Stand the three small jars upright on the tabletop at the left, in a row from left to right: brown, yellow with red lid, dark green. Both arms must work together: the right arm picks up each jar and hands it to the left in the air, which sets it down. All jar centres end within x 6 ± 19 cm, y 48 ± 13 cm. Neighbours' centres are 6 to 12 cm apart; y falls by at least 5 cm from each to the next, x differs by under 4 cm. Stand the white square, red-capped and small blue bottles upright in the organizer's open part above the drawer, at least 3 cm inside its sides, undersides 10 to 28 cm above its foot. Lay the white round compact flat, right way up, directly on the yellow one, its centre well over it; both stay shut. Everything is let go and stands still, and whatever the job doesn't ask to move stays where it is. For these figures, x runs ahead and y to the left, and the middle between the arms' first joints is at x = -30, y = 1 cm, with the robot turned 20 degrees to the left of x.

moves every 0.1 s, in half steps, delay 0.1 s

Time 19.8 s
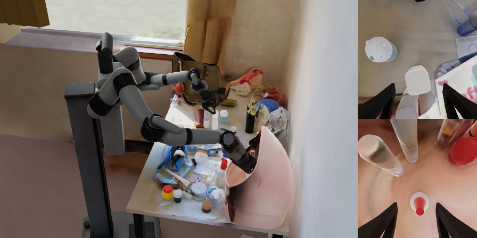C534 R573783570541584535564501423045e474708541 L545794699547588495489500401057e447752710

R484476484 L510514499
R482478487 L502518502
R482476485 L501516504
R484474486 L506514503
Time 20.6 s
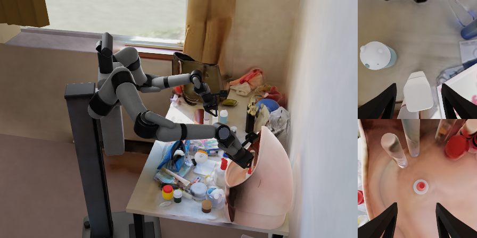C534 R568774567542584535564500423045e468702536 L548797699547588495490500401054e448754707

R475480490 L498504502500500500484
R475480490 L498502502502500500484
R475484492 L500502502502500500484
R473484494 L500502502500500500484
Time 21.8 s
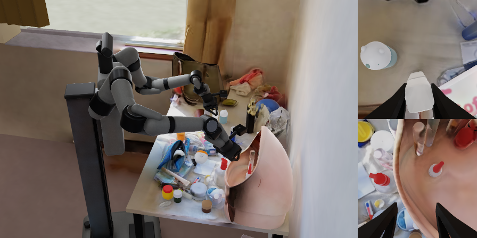C534 R555765567541584535564500423045e458691531 L548798699547588496490500400029e448756705

R479490507502496500500
R486492510502494498500 L498490500
R485494518505490497500 L500478500
R480498527506488499500 L504470501500502500490
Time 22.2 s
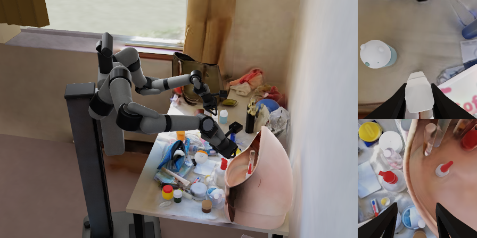C534 R551763570541583539567501426045e454689530 L547798699546589496491500400029e448756704

R484500516504492501500 L510468501
R490502511502494500500 L512462498499504496490
R493504509502494498500 L512454498499506496490
R492504513504492499500 L512450502501506496490
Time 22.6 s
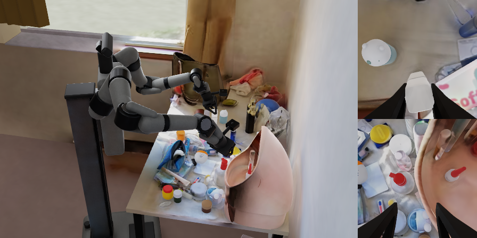C534 R549762574540581543570503429045e453688530 L546795698545589495490500401029e449756704

R492506513504492501500 L511452506503506496490
R492506511502494500500 L510454503501506496490
R492508513502494500500 L508454501500506498490
R492510515504492501500 L508454501500506498490
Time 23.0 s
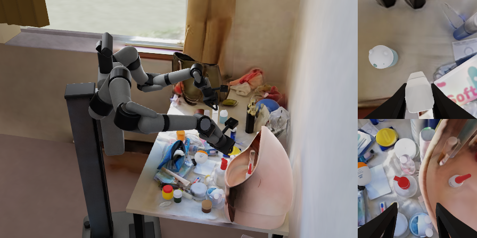C534 R548762577539579546574503433045e453688529 L547788698545589493486500401029e450752707

R492510511504492501500 L510456501501506496490
R492510511502494500500 L508458503501506496490
R494508511502494500500 L506460501500506498490
R494508513504492501500 L508456501502506498490
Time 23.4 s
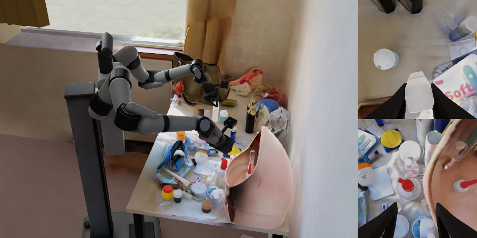C534 R548762579538578549576503436045e453689529 L548783698545589491483499402029e452749709

R494510513504492501500 L510452501503506496490
R494510513502494500500 L508454499501506496490
R494508515502492500500 L506456499500508498490e505460523
R493508517504492501500 L506456499500508498490e506456525
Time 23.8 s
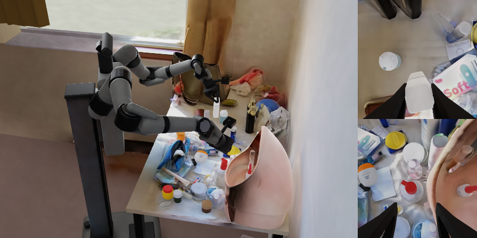C534 R547763581537577552579504439045e453689529 L548776698545589489479499402029e453745711

R494508515504494501500 L511458508503504496490
R493510521504490499500 L509464507505504497490
R492512529506486499500 L505464495503510496490
R489514535508484499500 L504462486501514496490e500448528
